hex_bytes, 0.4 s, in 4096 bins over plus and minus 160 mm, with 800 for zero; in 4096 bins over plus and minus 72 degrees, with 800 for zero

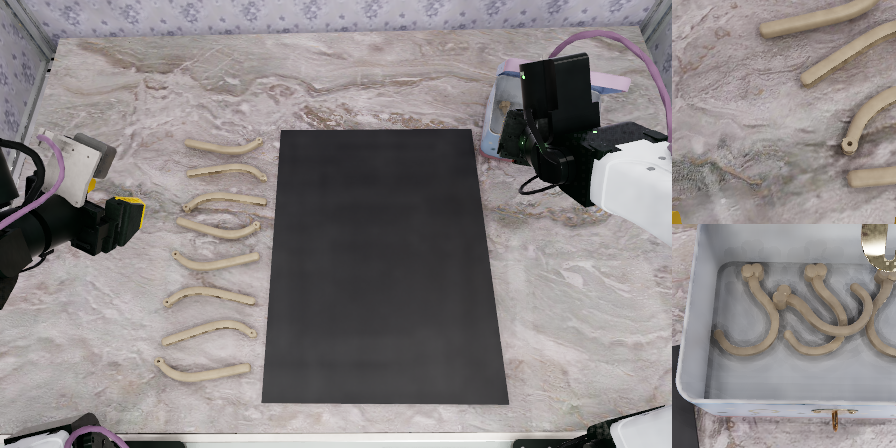R 264 577 422, 21 71 67, 96 -4 -26, 37. L -312 567 326, 24 67 71, 91 10 -40, 66. Camera 704, -2 90 44, 100 2 0

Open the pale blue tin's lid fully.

7CD6868A67FC95A7FB98A8989486D06D77679586EC
